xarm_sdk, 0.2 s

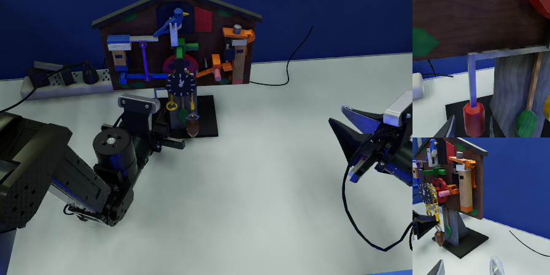R 375 -239 187, 77 63 9, 63 -78 0, 34. L 536 76 78, 94 -35 -1, -35 -94 -1, 27. Camera -43 22 618, 68 -6 -73, -9 -100 0
right.set_servo_cartesian([375.1, -239.2, 187.5, -0.4, -85.0, -140.6])
right.set_gripper_position(330)
left.set_servo_cartesian([536.5, 75.7, 78.1, -119.7, -89.2, -80.8])
left.set_gripper_position(263)

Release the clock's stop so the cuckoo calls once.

right.set_servo_cartesian([375.1, -239.3, 187.6, -0.3, -85.0, -140.7])
right.set_gripper_position(329)
left.set_servo_cartesian([535.5, 74.8, 83.3, -26.2, -89.2, -174.4])
left.set_gripper_position(270)
